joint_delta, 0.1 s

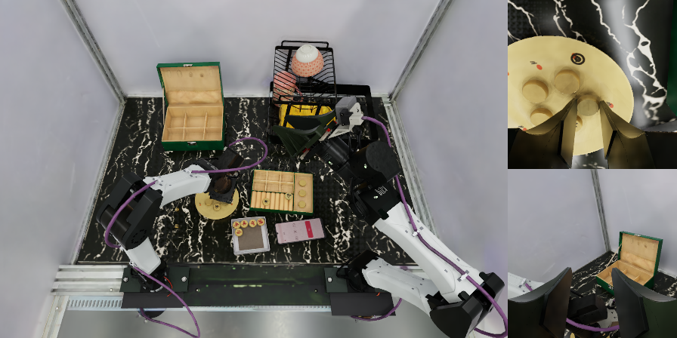R joints 36 54 55 19 -13 17, 250 -65 442, 61 72 32, 79 -58 -21, 44. L joints -39 99 58 -30 -7 -20, 264 107 21, 32 -10 -94, -31 -95 0, 25. Camera -163 -6 950, 51 1 -86, 0 -100 -1

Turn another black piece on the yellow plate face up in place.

R505493471523498501527 L501485526459503500492
